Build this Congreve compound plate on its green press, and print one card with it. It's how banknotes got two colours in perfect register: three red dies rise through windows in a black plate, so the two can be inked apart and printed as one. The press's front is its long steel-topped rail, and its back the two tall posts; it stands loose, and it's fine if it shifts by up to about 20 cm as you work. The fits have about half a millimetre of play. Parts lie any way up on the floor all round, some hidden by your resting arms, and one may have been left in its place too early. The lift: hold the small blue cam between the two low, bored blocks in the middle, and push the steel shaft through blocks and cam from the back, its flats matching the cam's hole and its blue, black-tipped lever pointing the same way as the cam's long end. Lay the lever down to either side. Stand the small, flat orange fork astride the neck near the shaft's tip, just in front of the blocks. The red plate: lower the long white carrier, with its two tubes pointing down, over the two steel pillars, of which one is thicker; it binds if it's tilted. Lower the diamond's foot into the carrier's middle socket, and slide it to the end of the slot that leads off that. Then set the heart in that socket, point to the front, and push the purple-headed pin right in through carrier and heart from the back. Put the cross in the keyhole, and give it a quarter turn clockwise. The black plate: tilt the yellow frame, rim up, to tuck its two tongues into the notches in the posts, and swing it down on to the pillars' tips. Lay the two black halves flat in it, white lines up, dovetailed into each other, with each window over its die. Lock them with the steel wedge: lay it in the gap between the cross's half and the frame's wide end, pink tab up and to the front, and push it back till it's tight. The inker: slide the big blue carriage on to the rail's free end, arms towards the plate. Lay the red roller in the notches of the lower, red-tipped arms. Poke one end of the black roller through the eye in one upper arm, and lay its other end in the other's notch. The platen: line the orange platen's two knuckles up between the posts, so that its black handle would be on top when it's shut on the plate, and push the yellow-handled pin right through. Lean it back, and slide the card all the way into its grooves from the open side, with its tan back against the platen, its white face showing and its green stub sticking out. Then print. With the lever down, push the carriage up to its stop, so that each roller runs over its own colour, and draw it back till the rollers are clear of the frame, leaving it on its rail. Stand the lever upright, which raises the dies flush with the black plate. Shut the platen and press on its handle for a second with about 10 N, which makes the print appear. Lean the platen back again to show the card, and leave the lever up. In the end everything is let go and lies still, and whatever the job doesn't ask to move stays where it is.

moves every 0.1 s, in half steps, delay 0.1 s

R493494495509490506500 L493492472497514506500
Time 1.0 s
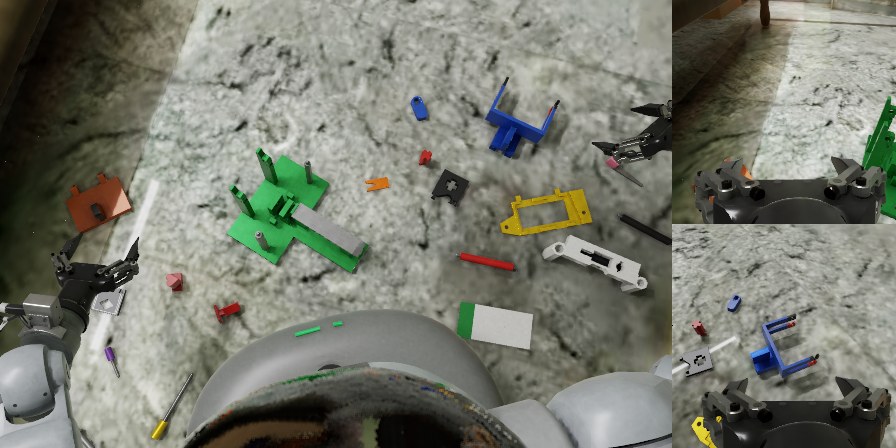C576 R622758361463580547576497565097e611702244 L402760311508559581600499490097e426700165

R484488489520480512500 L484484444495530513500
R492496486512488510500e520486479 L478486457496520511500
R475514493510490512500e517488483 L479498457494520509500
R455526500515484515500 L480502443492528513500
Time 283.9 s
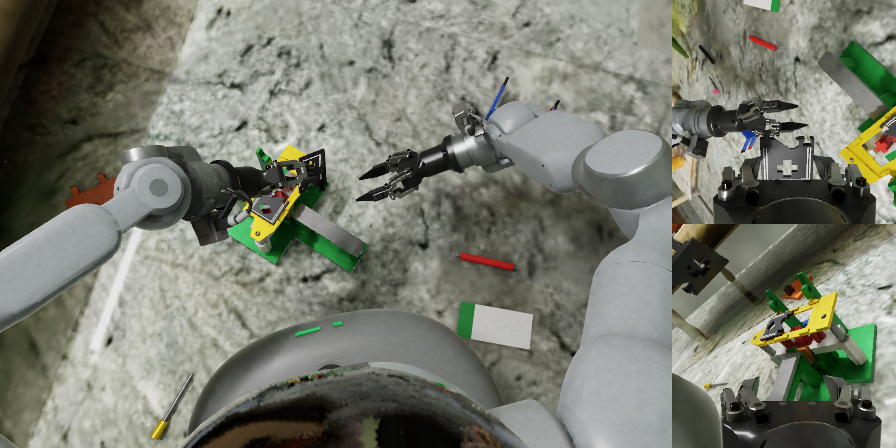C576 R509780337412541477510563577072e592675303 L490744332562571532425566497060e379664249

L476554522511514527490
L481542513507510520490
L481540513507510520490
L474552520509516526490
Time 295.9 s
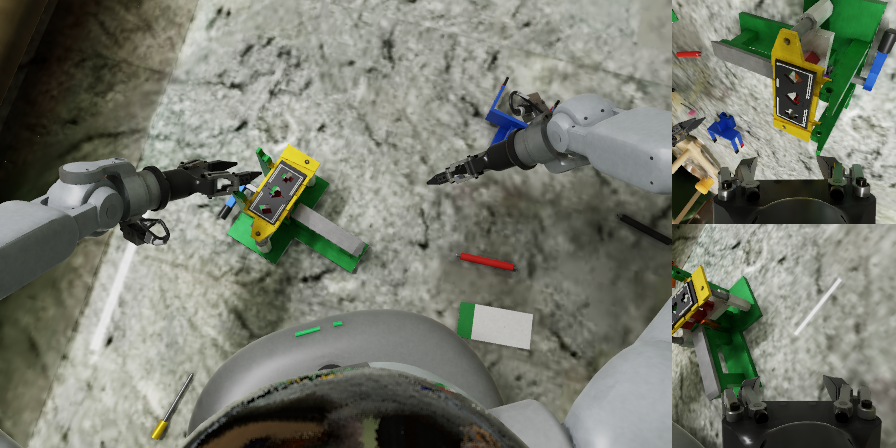C576 R550783344440580499572554543069e619650294 L461760341569560541427553544066e379648257

R548504505498512489500 L489488516505496485500
R546504503498512491494 L489492514505496487500
R558508507498516487495 L499482516506498479500
R577512510499518486500e512482492 L493490513504498476500
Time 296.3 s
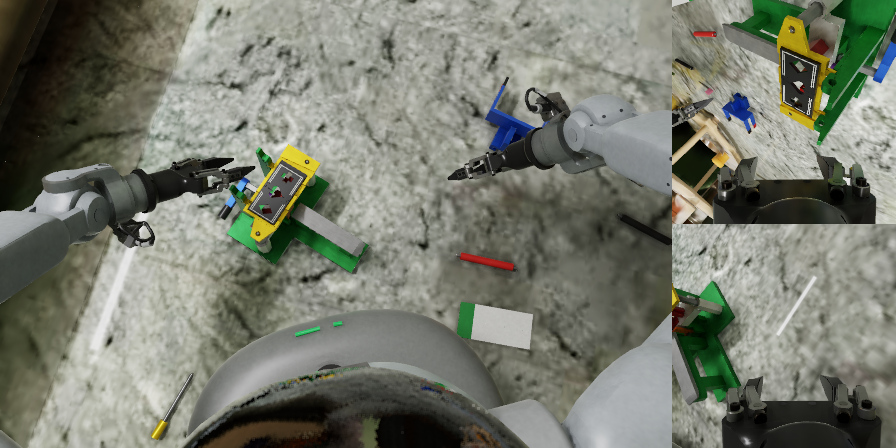C576 R561784346447585504581549534063e622648292 L459758342575549544434561544066e379652255

R552506506498512491500e502482500 L495490515505498485500
R556512504498512489495 L497492518505498495500
R566514506499516486495 L503488515
R579514511499520484500 L506488511
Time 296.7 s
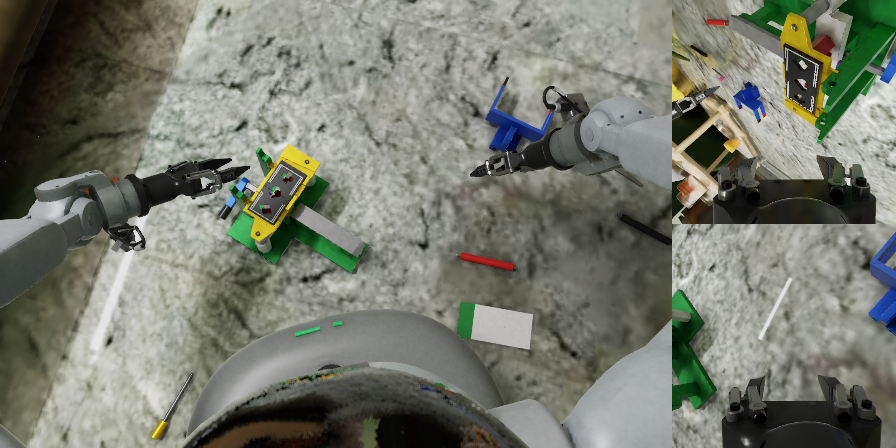C576 R573786348455589508587542524059e623646290 L458759342579542545439566544066e380656255

R554508506500514490500 L506488511
R554508506500514492495 L506488511
R566512508500518490495e502492500 L504488511
R579516511499520486500e502492500 L504492509
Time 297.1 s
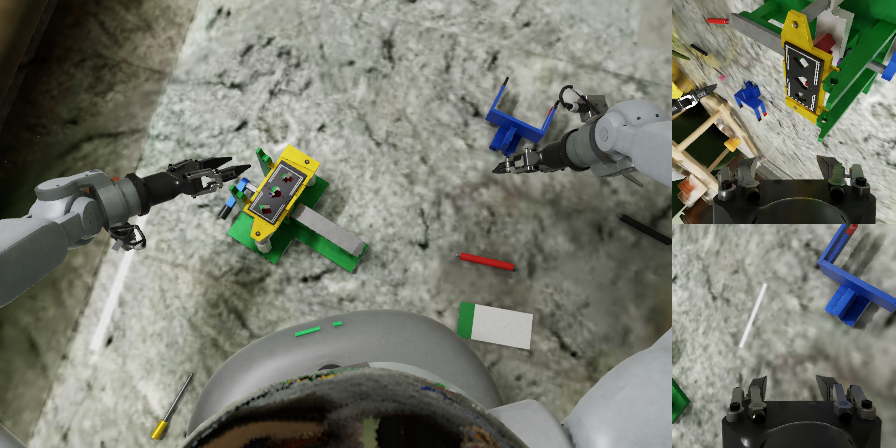C576 R585788350463592512592536514054e625645288 L458758343579542545439566545066e380656255

R558514505500512488500 L503494507
R552512506500514490494 L501494506
R564514506500518488494 L499494506
R577516510503520486500 L501494506
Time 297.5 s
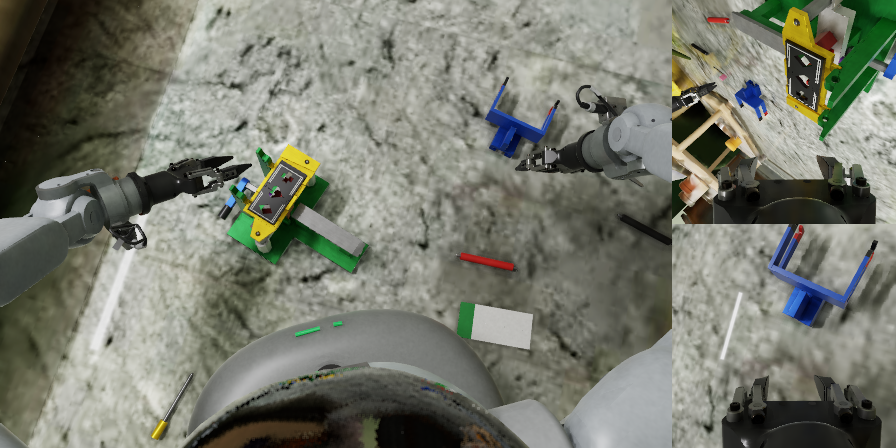C576 R597791351472595516596528503049e625645288 L459758343579542545440566545066e380656255

R551510508501514492500 L501494506
R551510508501516492495 L499494506
R565514512504520489495e497502506 L499494506
R575518512505522487500e495504505 L501494506
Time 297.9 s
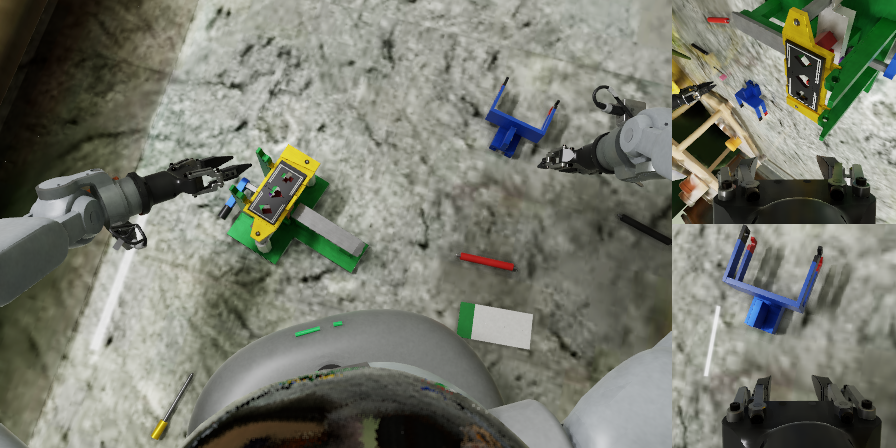C576 R608793353481596520597521491044e626646287 L459758343579542545440566545066e380656255

R578520508503522484500 L501494506
R575520512505522485500 L499494506
R565518510505520487500 L499494506
R563518514507524487500 L501496506
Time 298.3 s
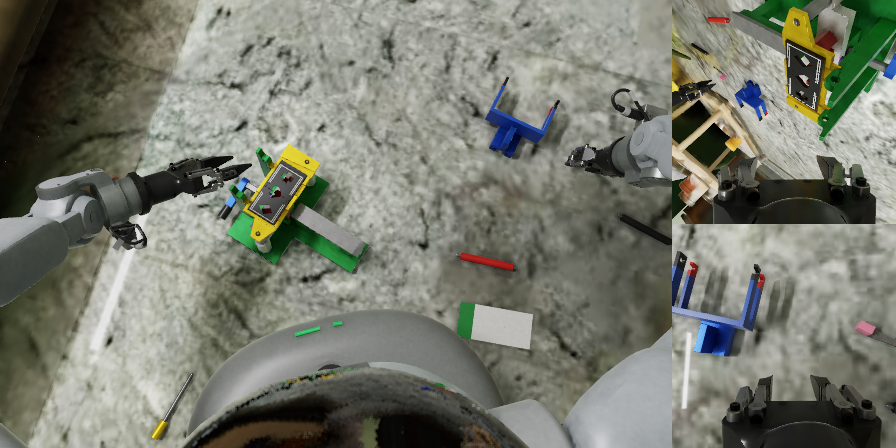C576 R624797355494597525596512476042e625647288 L459758343579542545440566545066e380656255

R566520516509526485500 L501496506
R551516512506520489500 L501494506
R547516511506520489500 L499494504
R548518515508522487500 L499496504
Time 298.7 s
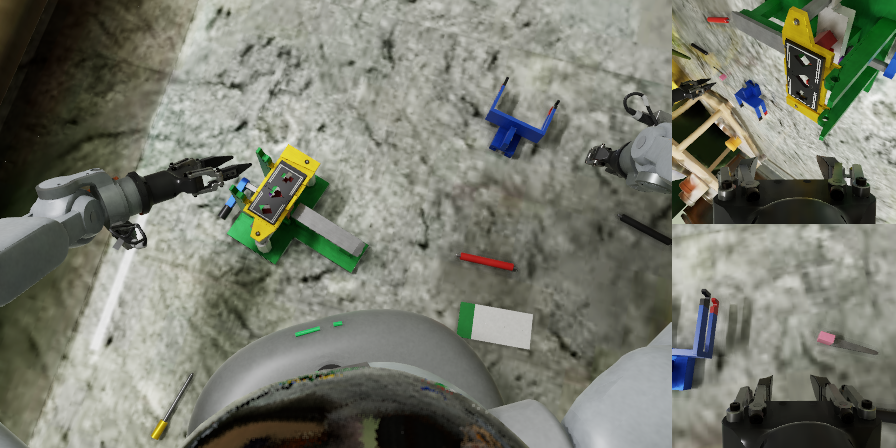C576 R635801358507595529592505460042e624651288 L459758343579542545440566545066e380656255

R541518510508518489500 L499496504
R531514510508518491500 L499496504
R527514509508518491500 L499496506
R521514508508516491500e498528491 L499496506
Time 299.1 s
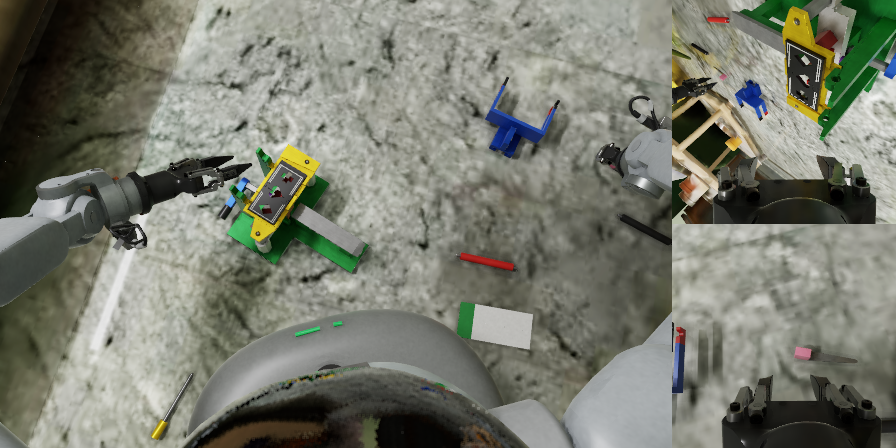C576 R644804360519593533585501448042e622655289 L459758343579541545440566545066e380656255

R517512507507514493500e500526488 L499496504
R507504507504508499500 L502496502
R506502509505508497500 L502496502
R509506506507510495500 L501496504
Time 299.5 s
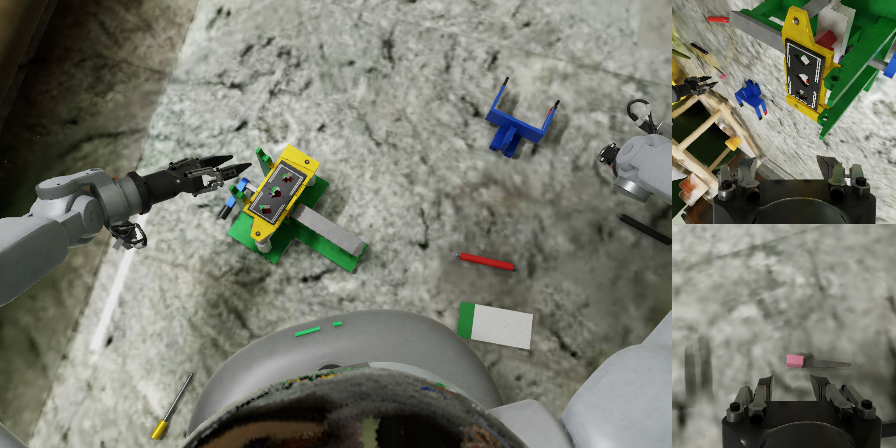C576 R647806361525590535581500441042e621660288 L459758343579541545440566545066e380656255

R507510503507512493500 L499496504
R509510504507512493500e498526489 L499496504
R507510507507512495500e496530487 L499496504
R503506505504508499500 L499496504
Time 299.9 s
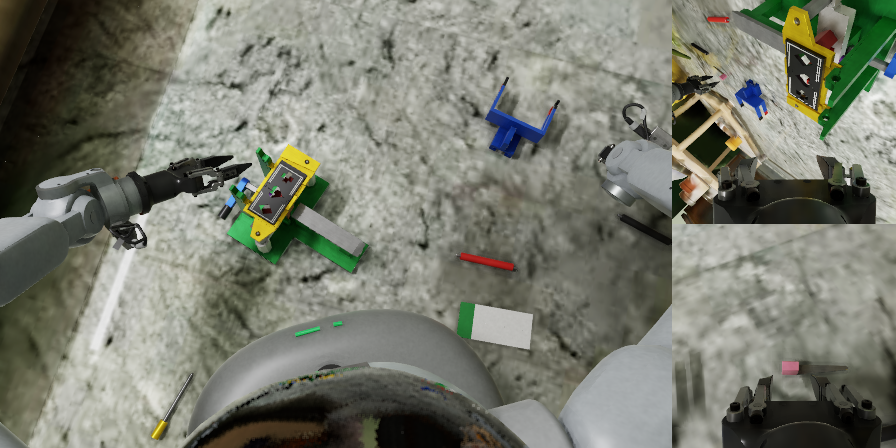C576 R649808361532587537576500435042e620663287 L459758343579541545440566545066e380656255

R500500508 L499496504
hold
hold
hold
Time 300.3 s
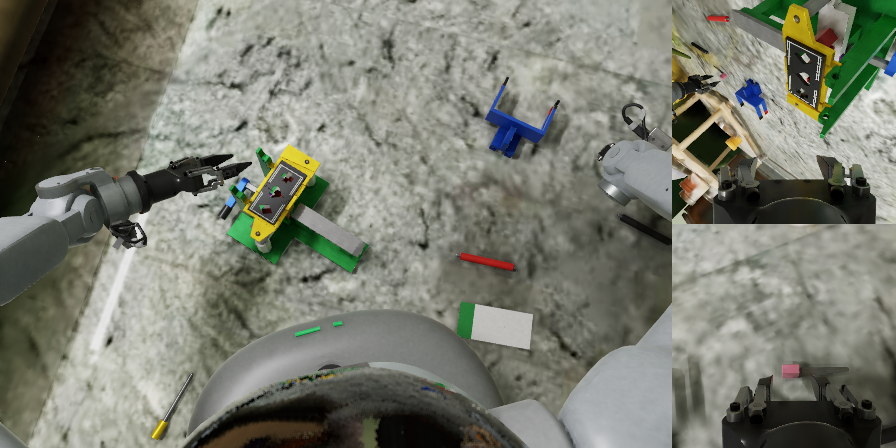C576 R649808362533587537575500433042e620665287 L459757344579541546440566545066e380656255

hold
R505516505500502498500
R512532510
R510538514
R513532519
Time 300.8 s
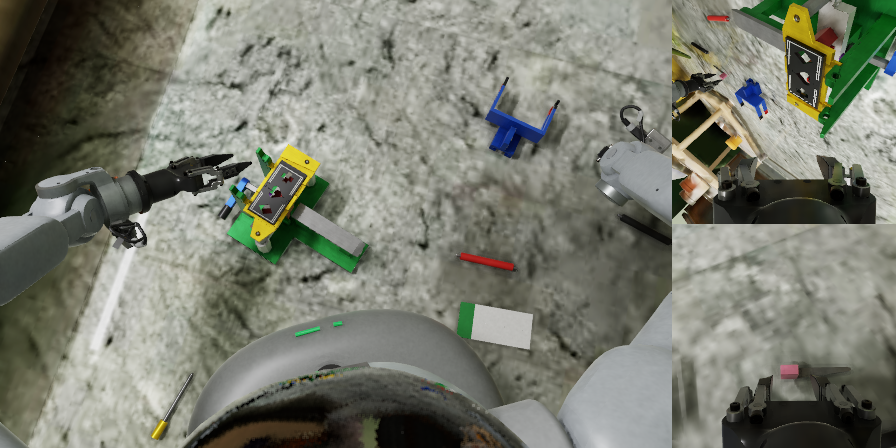C576 R650812363534587537574500433042e617669287 L459757344579541546440566545066e380656255

R510520514502500498488e481540490
R506510509502500498488e492528486
R503506505502502502491
R504504509
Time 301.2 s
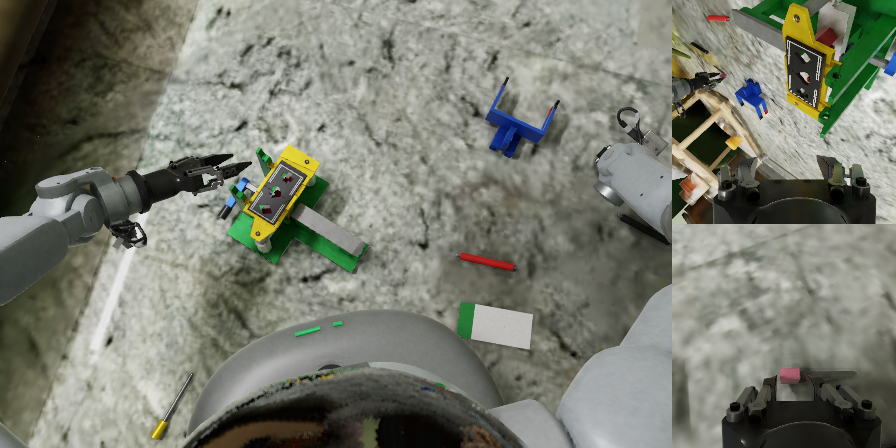C576 R652816365534586537574500433032e613676287 L459757344579541546440566545066e380656255

R503504505500500500469
R500502502500500500469
R498500500500500500479
R500500500500500500479
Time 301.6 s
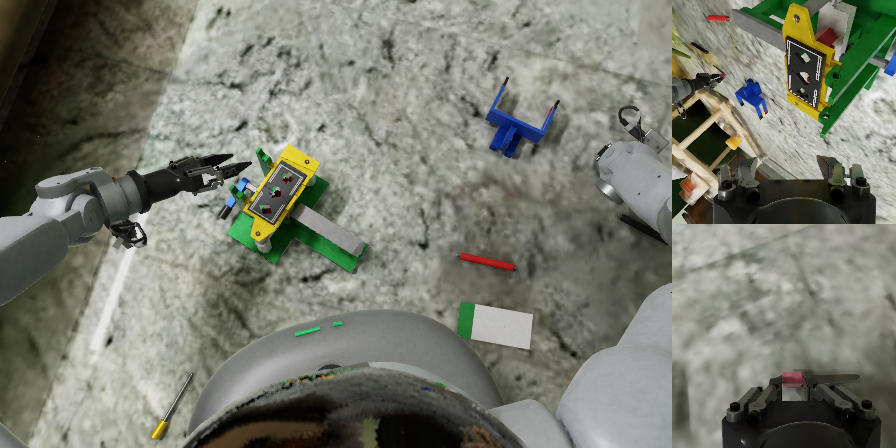C576 R652817366534586538574500433022e612677287 L459757344579541546440566545066e380656255

R498500500500500500479
R500488500
R500474500
R504450503
R504436499
R502456498e536466480
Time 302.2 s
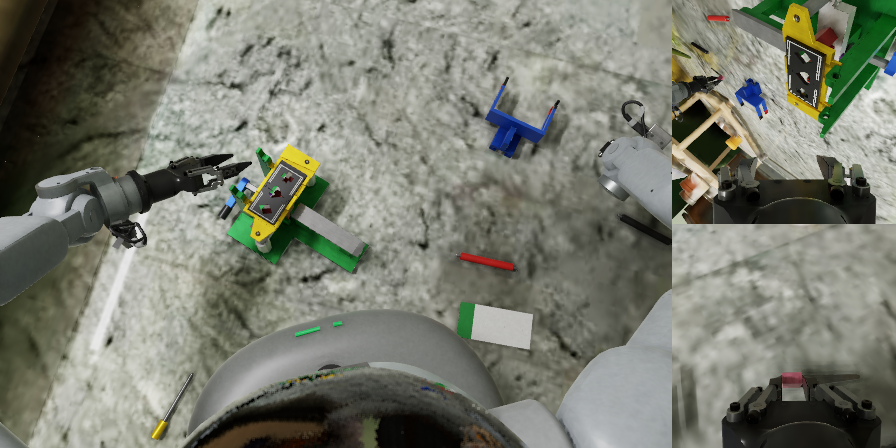C576 R652810366534586538574500433022e616672286 L459757344579541546440566545066e380656255

R503484496e517492485
R496500497
hold
hold
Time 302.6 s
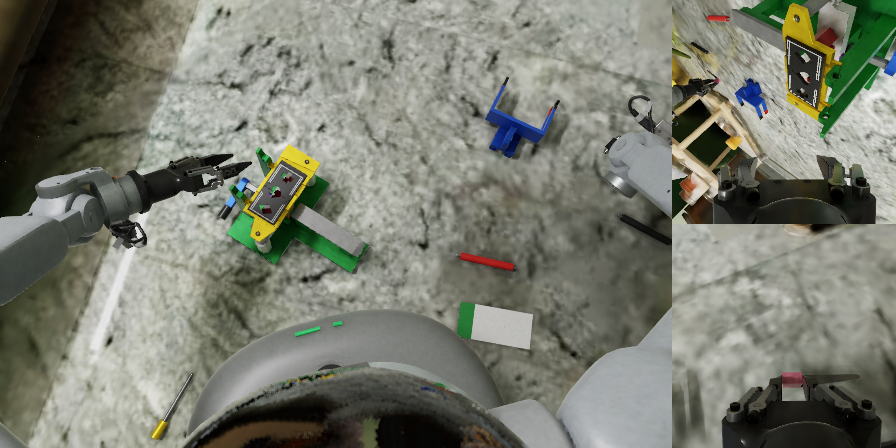C576 R652807366534586538574500433022e621668284 L459757344579541546440566545066e380656255

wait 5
R492486500508486500490
R480472498514470501490
R470470486514466501490
R463472483514466501490
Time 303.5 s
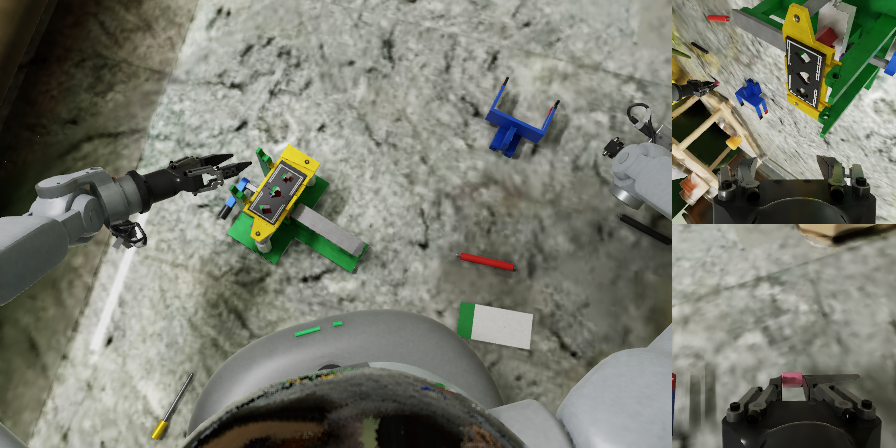C576 R649803367528583548583504444022e625664281 L459757344579541546440566545066e380656255

R446478484516464503490
R444480481514464503490
R441482479512464500490
R438480482514464501490
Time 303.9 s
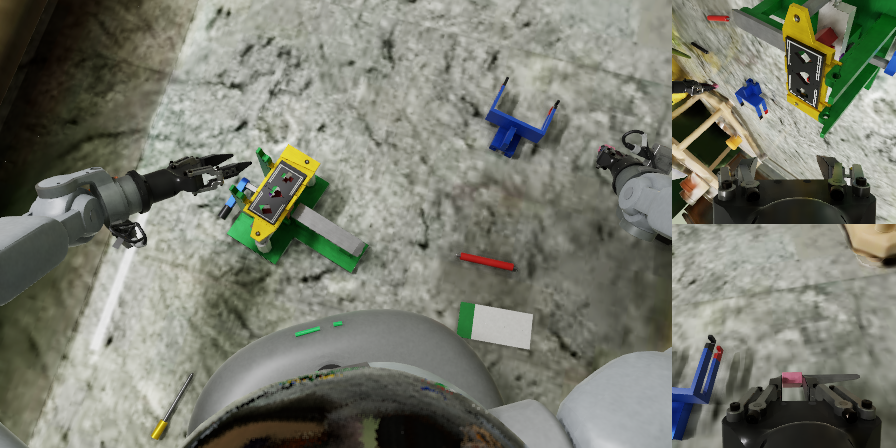C576 R638797366513576563594510468022e630659275 L459757344579541546440566545066e380656255

R435484480514464503490
R435484480512464502490
R432486481512464502490
R432486481512464502490
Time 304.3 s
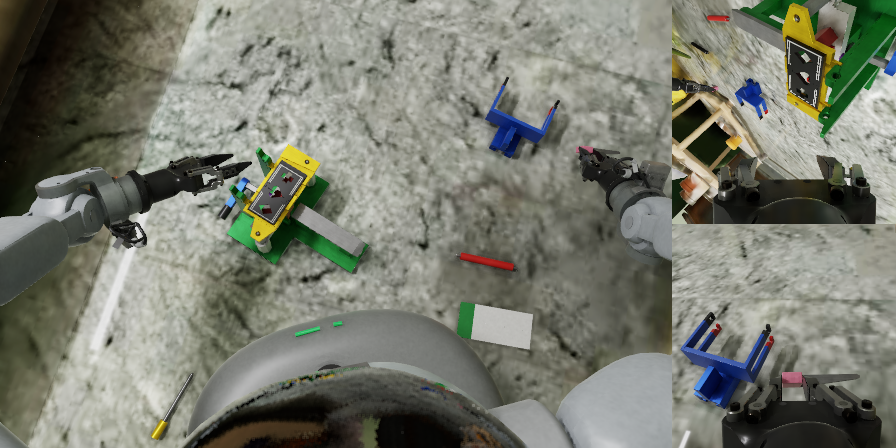C576 R624792364494569572599513496022e632657273 L459757344579541546440566545066e380656255

R432488481510464502490
R432486483510464502490
R459492488506478501490
R459494488506478501490
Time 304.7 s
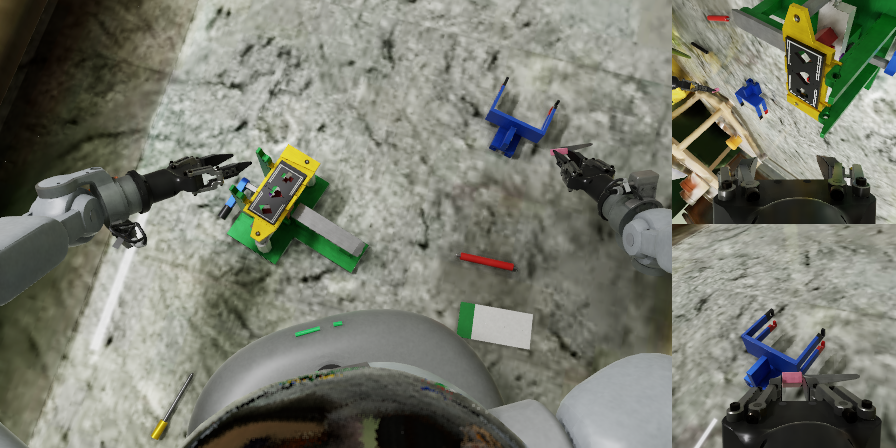C576 R610789361475563574597514521022e633656272 L459757344579541546440566545066e380656255

R439488489510470502490
R457494492506480501490
R457494492504478499490
R439490489508468500490e499510496
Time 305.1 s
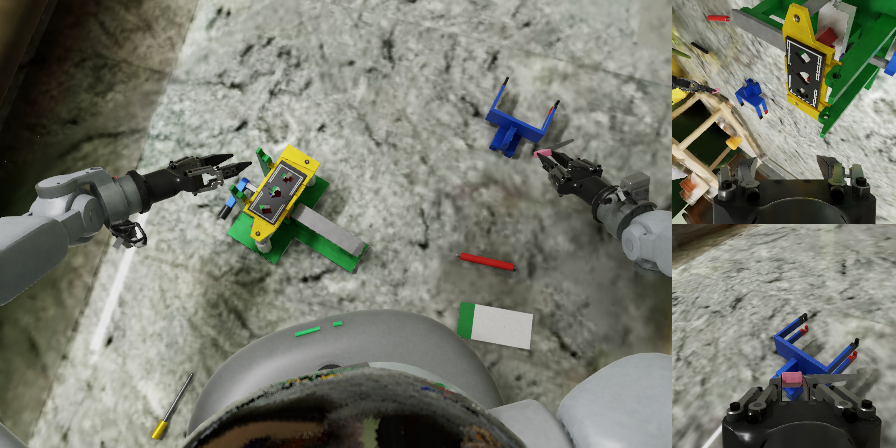C576 R601787359462559571592513537022e632657273 L459757344579541546440566545066e380656255

R456492494506478501490e499512494
R458492498506478501490
R440486495508468500490
R456492496506478499490
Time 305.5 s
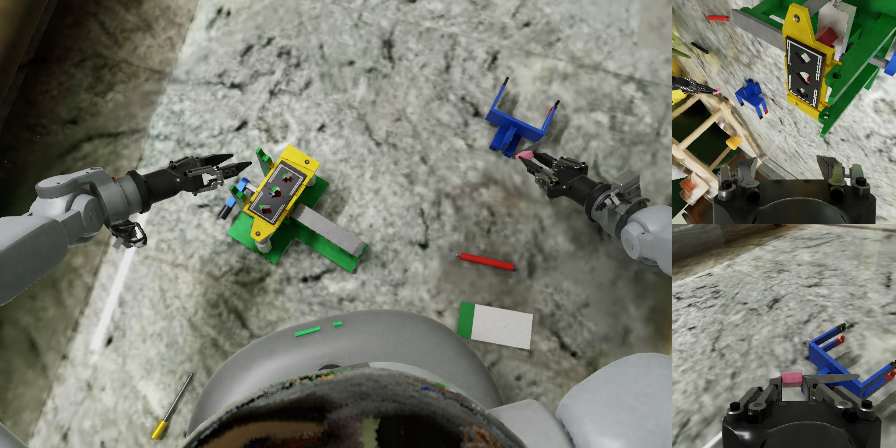C576 R590785357449556565582511556022e632658273 L459757344579541546440566545066e380656255

R454494494506478499490
R441492487506468499490
R454494494504478501490
R456494496504478499490e496512499
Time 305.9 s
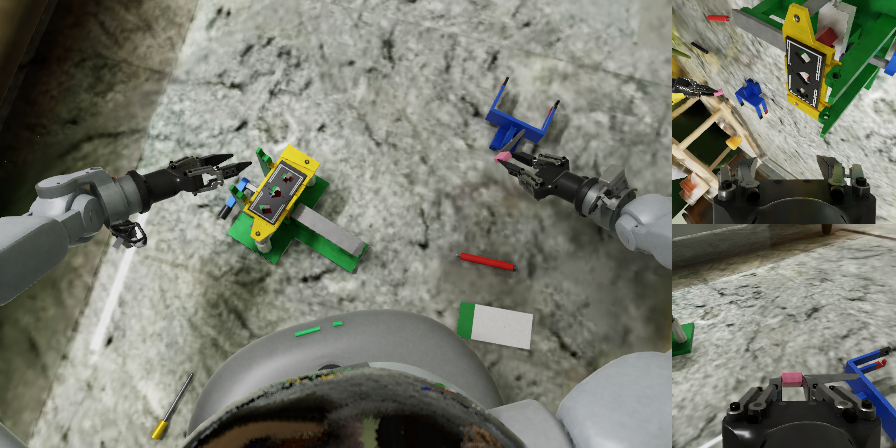C576 R579782356437553557571508570022e630659275 L459757344579541546440566545066e380656255

R439494487507468497490e493514503
R455488502506480499490
R453490501506478499490
R439492491507468497490
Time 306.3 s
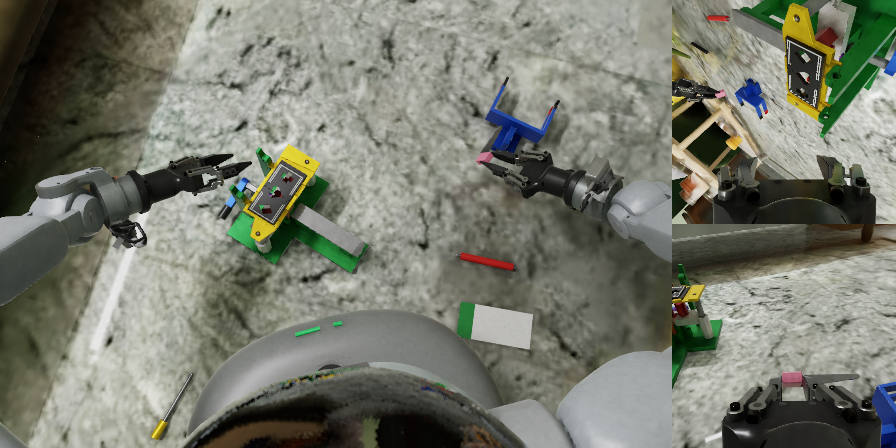C576 R570781354429552548557504582022e629661276 L459757344579541546440566545066e380656255

R452494495504478499490
R452494493502476498490
R442496485505466495490e488514512
R452494497505478497490e491514506
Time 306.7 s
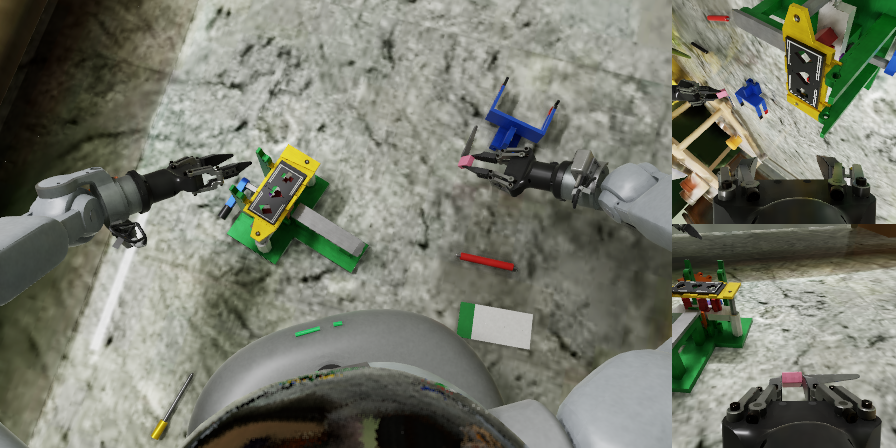C576 R560780351422552534539500592022e627662279 L459757344579541546440566545066e380656255

R451490501504480499490
R439494489505468495490
R449494499505478497490
R450496495503478496490
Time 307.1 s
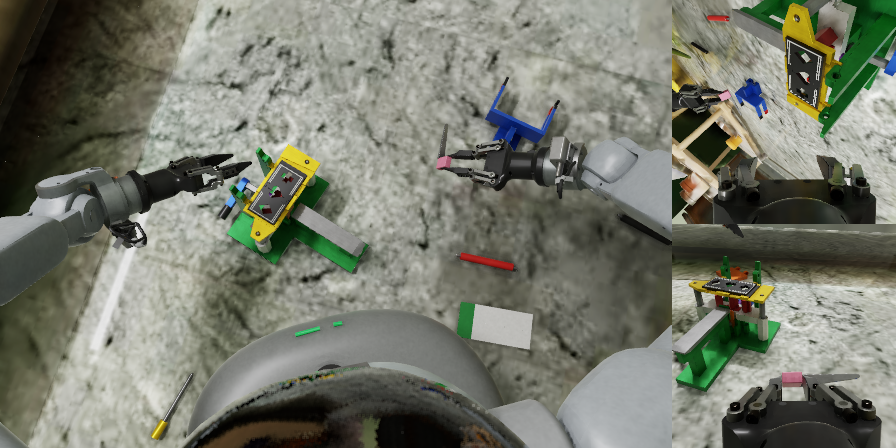C576 R549777351418553521522495597022e624663283 L459757344579541546440566545066e380656255

R444500483503468493490
R452494495503478496490
R452496495503478494490e481514517
R446500486504468491490e473514523
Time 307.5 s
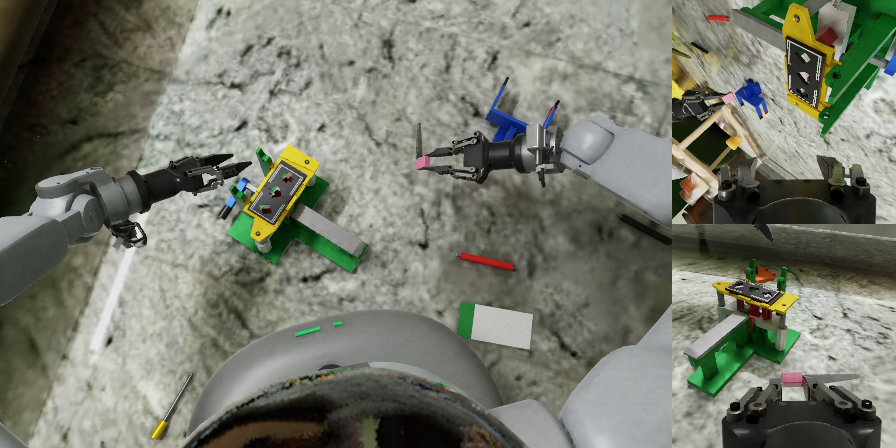C576 R540777348418556508505492600022e619664288 L459757344579541546440566545066e380656255

R420488495505462493490
R420490495506462491490
R426496492506464489490
R429498487506462489490
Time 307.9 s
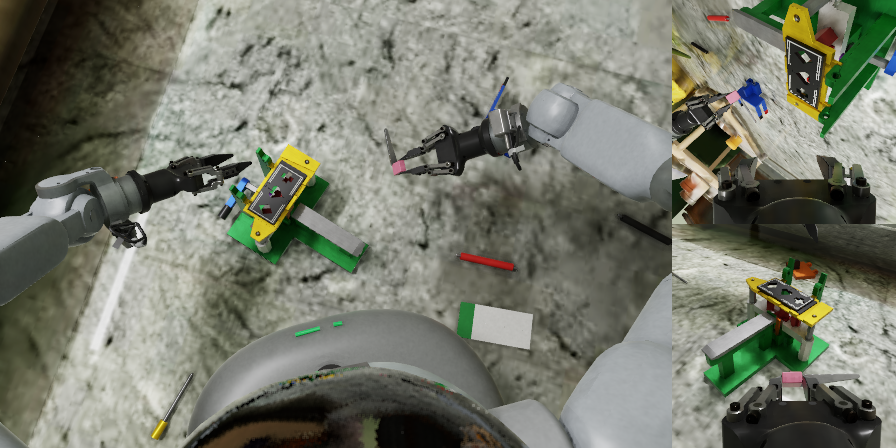C576 R527776346422562490478489597022e612665294 L459757344579541546440566545066e380656255

R429500487505462487490
R433500489505464485490
R454500494504478491490
R463502493503482493490e466508518
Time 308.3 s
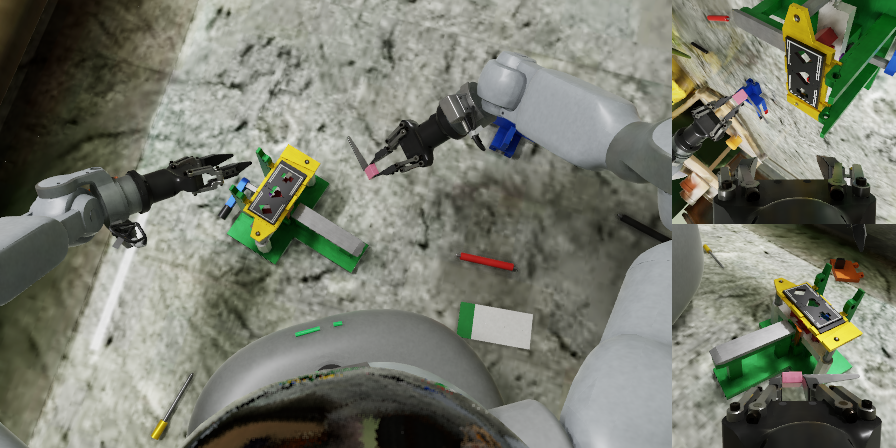C576 R514775344432569474454488588022e601665303 L459757344579541546440566545066e380656255

R471510491502480488490e462510517
R456500496503480493490
R467498500503486496490
R480500498503488494490
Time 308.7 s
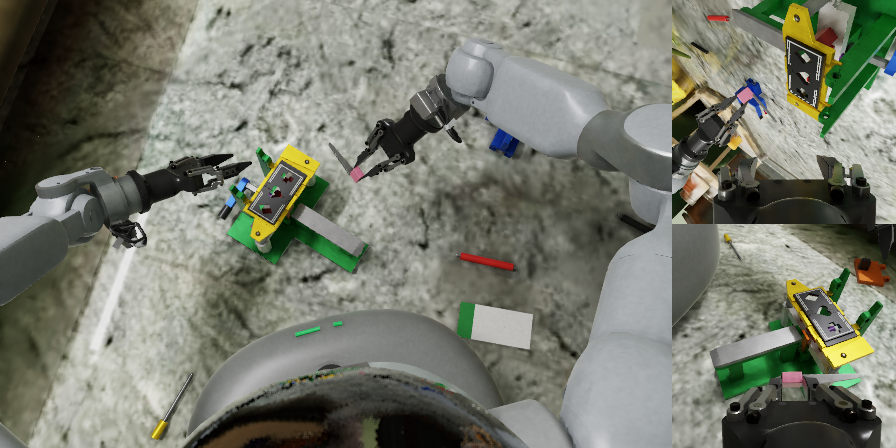C576 R508776343440574468443489581022e594666307 L459757344579541546440566545066e380656255

R487506495501488492490
R482502497501490494490
R484504497501490494490
R488504498501490494490
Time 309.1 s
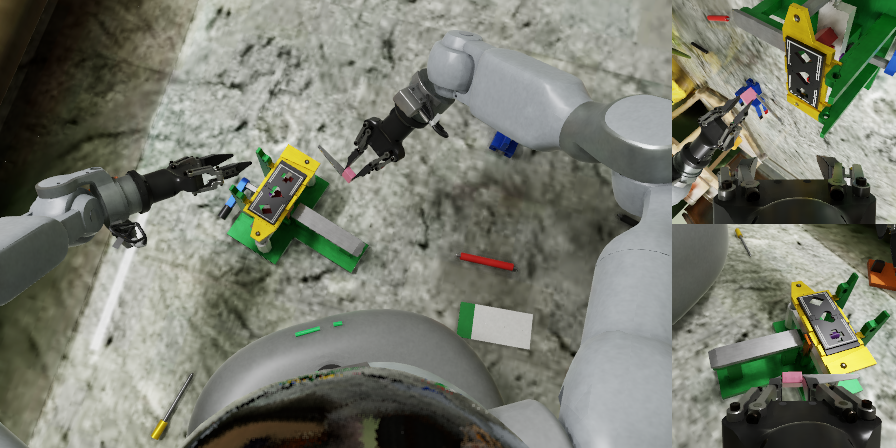C576 R505776342446576465436490577022e590666309 L459757344579541546440566545066e380656255

R484504497503490494490
R487504495503492494490
R493502497
R496502497
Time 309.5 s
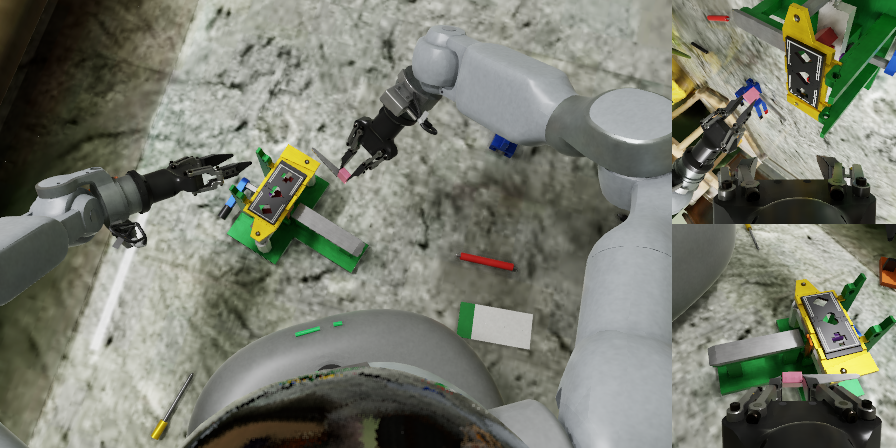C576 R502776342450579463432491573022e586665311 L459757344579541546440566545066e380656255

hold
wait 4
R489504496501490494490
R480508496504482489490
R470504496504480491490
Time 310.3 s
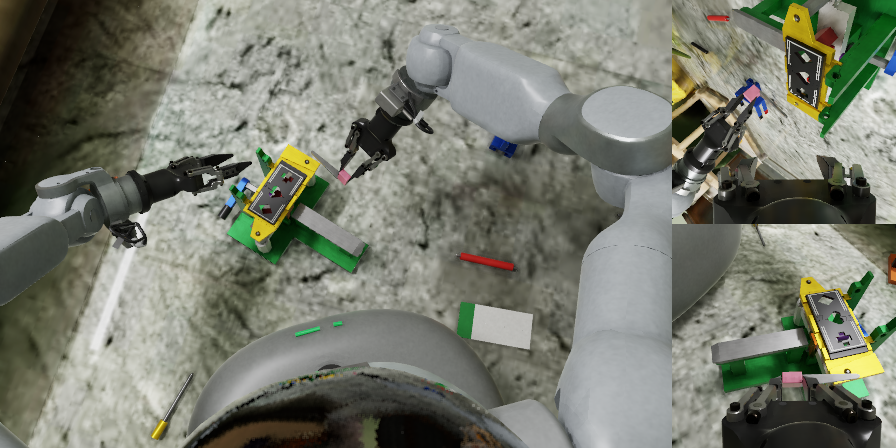C576 R502777341455581461428493569022e583665312 L459757344579541546440566545066e380656255

R476504498503486493490
R486508499503488493490
R490510498504486491490
R490510500504486491490
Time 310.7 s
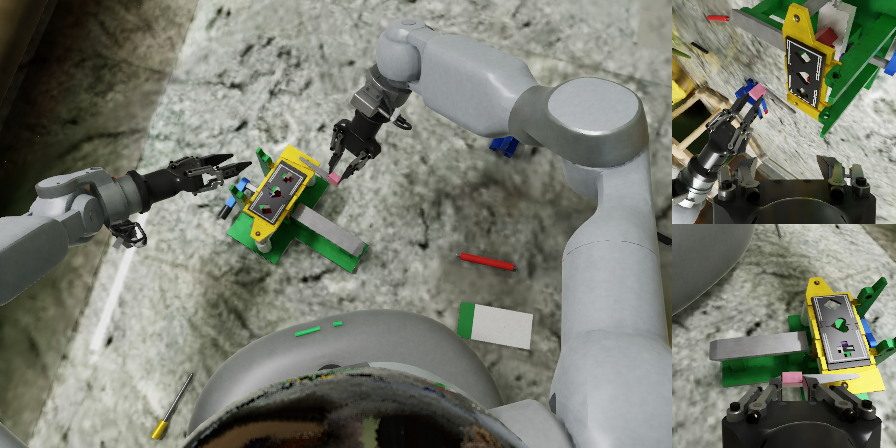C576 R498779341464584459421496561022e574665314 L459757344579541546440566545066e380656255

R488510500504486491490
R490508500503488493490
R492504499503492496490
hold
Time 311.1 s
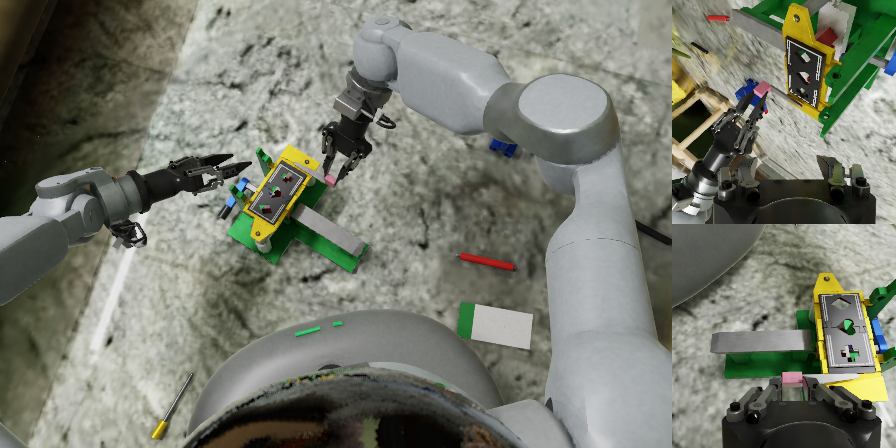C576 R496781340473587458416500554022e568665315 L459757344579541546440566545066e380656255

hold
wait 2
R500500502500500502490
R499502504497500504490
R499506504
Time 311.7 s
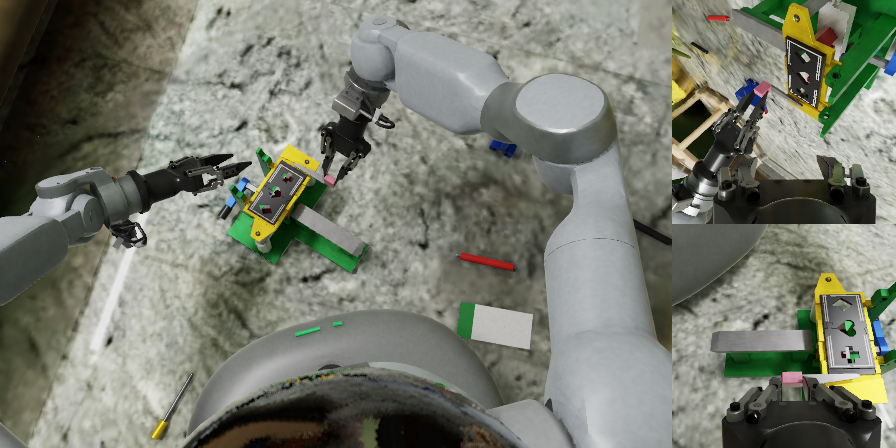C576 R496781341473587458415499553022e567665315 L459757344579541546440566545066e380656255

R500508502
R496506499
R498506500
R498506498
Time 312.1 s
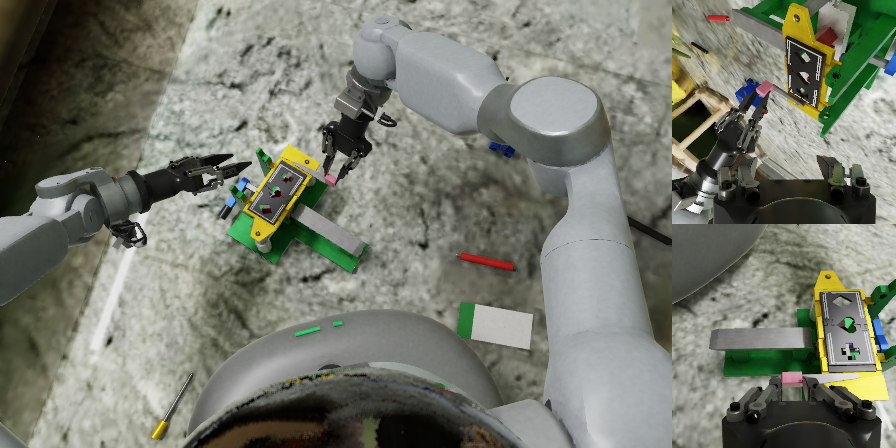C576 R496782341473586457415499553022e566666315 L459757344579541546440566545066e380656255

R498508500
R498506500
hold
hold
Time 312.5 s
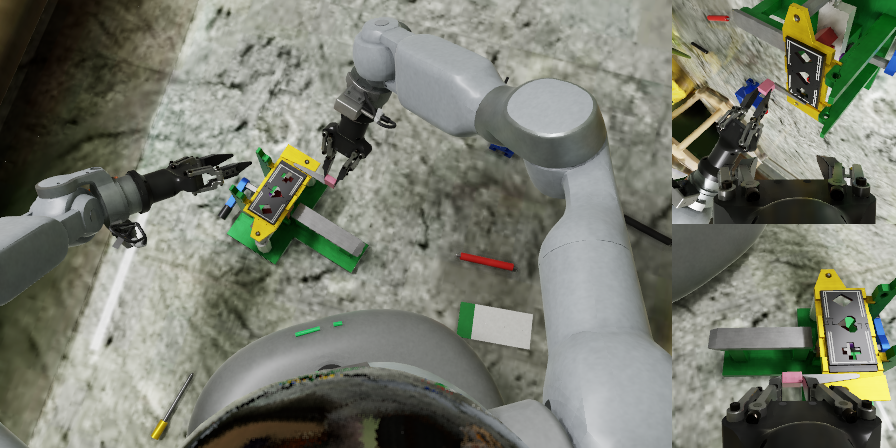C576 R496783341472586457415499553022e565667315 L459757344579541546440566545066e380656255

hold
R496500501
R491500504
R487500506
R487500506
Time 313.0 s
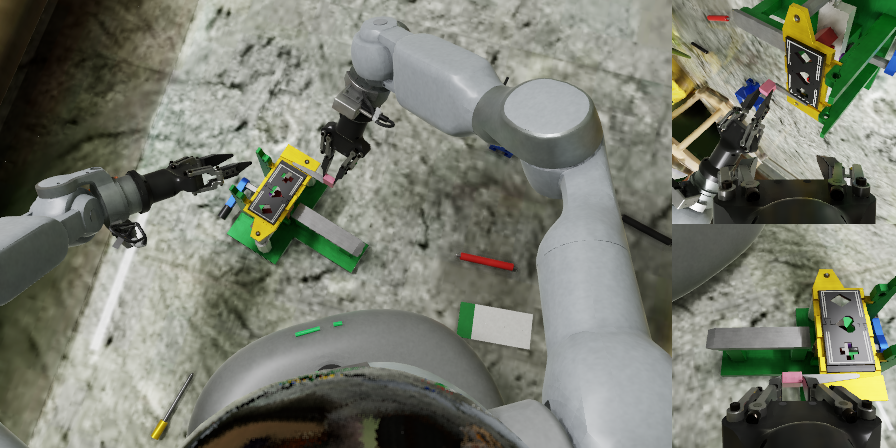C576 R495783342472586457415499553022e564667315 L459757344579541546440566545066e380656255

R489500504
R489500504
R489500504
R487500506
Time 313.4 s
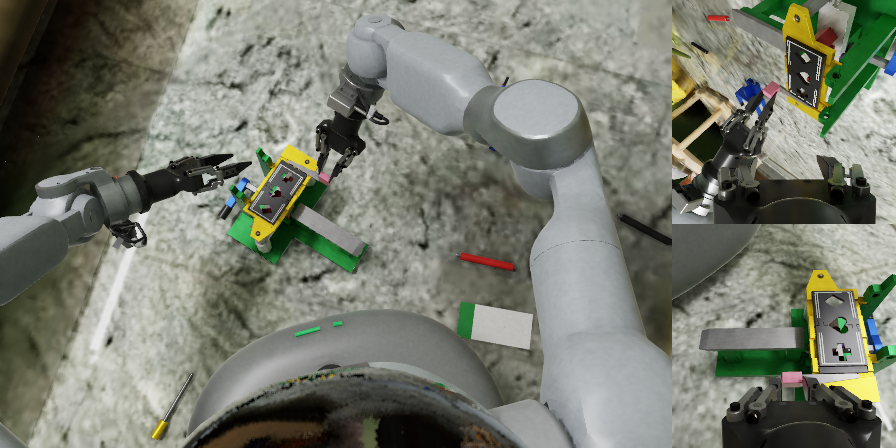C576 R493783343472586457415499553022e561668315 L459757344579541546440566545066e380656255

R491500504
R493500503
R496500501
R496500501
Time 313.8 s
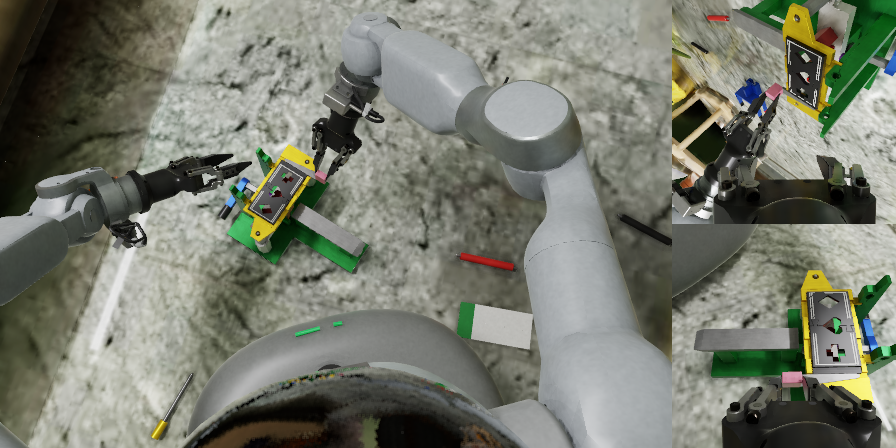C576 R492783343472586457415499553022e559668315 L459757344579541546440566545066e380656255

R496500501
R496500501
R493500503
R493500503e489510496
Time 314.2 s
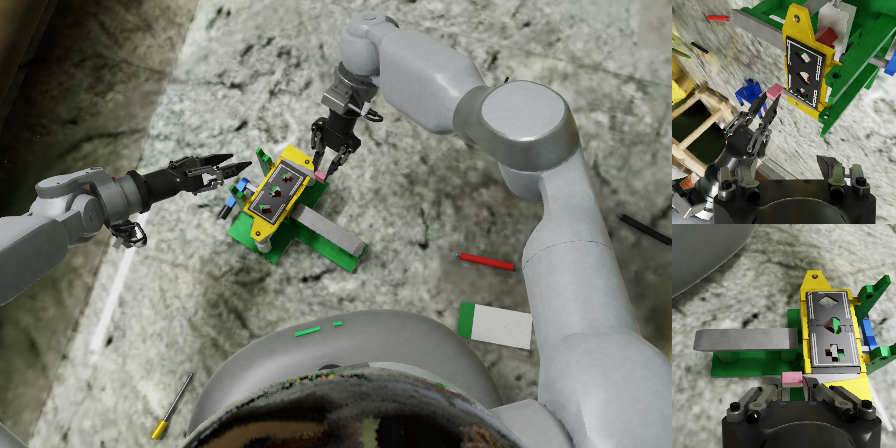C576 R491783344473586457415500553022e558669314 L459757344579541546440566545066e380656255

R493500503
R493500503
R493500503
R493500503
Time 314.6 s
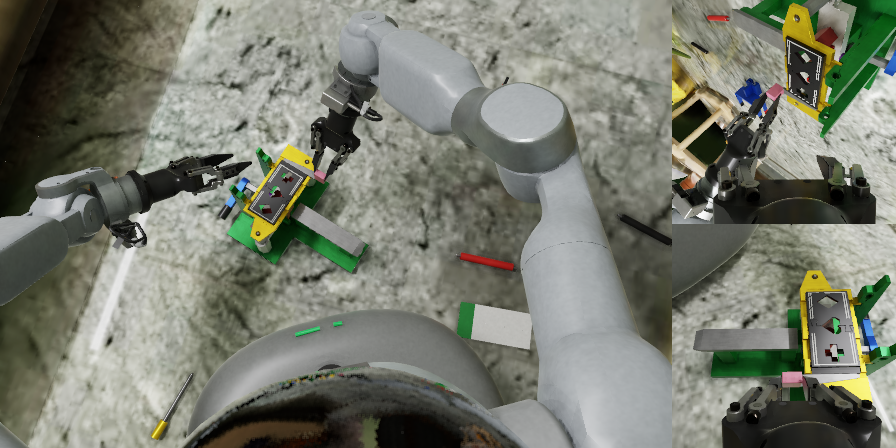C576 R491783344473586457415500553022e558669314 L459757344579541546440566545066e380656255

R493500503
R493500503
R493500503
R493500503
R493500503
R493500503
R493500503
R493500503
R493500503
R493500503
R493500503
R498500502
R500500500
R500500500500502502514
R500500500500500500508
R500500500500500500507
hold
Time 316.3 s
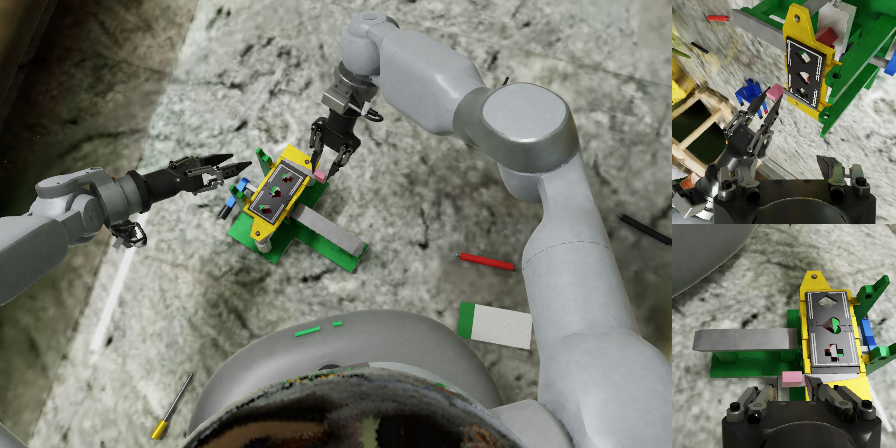C576 R491783344472586457415499553029e558669314 L459757344579541546440566545066e380656255

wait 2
R502492502
R505486507
R508476514
R509470516
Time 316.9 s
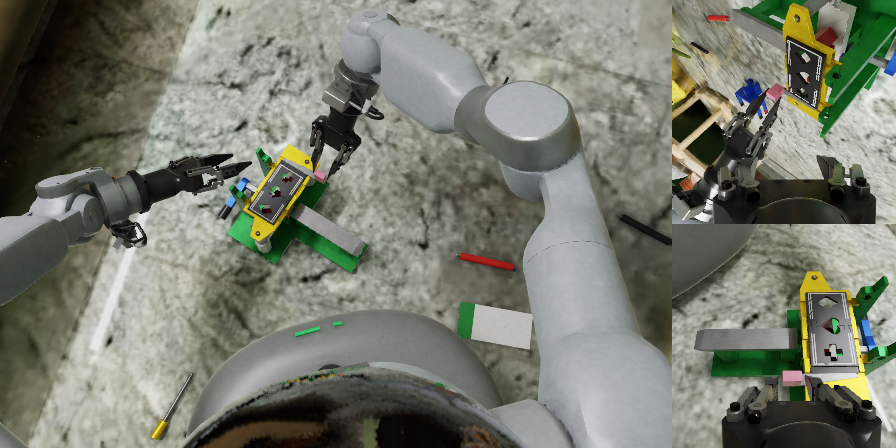C576 R492781344473586457415499553029e559668315 L459757344579541546440566545066e380656255

R509466516
R511464516
R534470523505500497500 L504494480496506509500
R556476529511500494500 L507488461493512517500
